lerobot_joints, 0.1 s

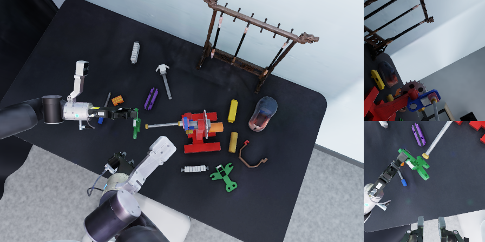R joints 150 13 -123 -122 -135 -17 -34, 311 67 307, 37 31 -88, -27 -87 -42, 21. L joints -51 65 85 -88 -117 12 -47, 448 148 204, 45 -90 -1, -42 -22 88, 26. Camera 321 -96 1029, 21 11 -97, 48 -88 0
{"right_j1.pos": 150.5, "right_j2.pos": 12.5, "right_j3.pos": -122.6, "right_j4.pos": -122.5, "right_j5.pos": -135.3, "right_j6.pos": -16.8, "right_j7.pos": -33.8, "right_grip.pos": 31, "left_j1.pos": -50.8, "left_j2.pos": 65.1, "left_j3.pos": 85.4, "left_j4.pos": -87.9, "left_j5.pos": -117.5, "left_j6.pos": 11.6, "left_j7.pos": -47.4, "left_grip.pos": 37}

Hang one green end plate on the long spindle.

{"right_j1.pos": 150.6, "right_j2.pos": 12.5, "right_j3.pos": -122.7, "right_j4.pos": -122.5, "right_j5.pos": -135.2, "right_j6.pos": -16.8, "right_j7.pos": -33.7, "right_grip.pos": 30, "left_j1.pos": -47.1, "left_j2.pos": 66.1, "left_j3.pos": 84.9, "left_j4.pos": -94.2, "left_j5.pos": -125.4, "left_j6.pos": 6.6, "left_j7.pos": -44.0, "left_grip.pos": 0}
